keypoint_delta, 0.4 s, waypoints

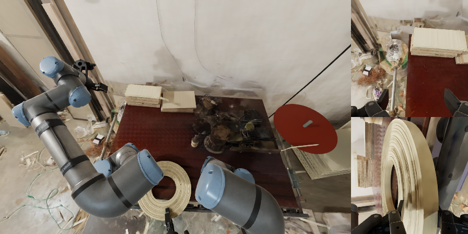R -38 1008 38, -16 50 85, 16 86 -48, 48. L -423 622 594, 5 89 46, 100 -3 -4, 88. Camera 1031, 0 83 56, 100 0 0

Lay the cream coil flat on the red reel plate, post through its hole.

R506451495502505489484426540
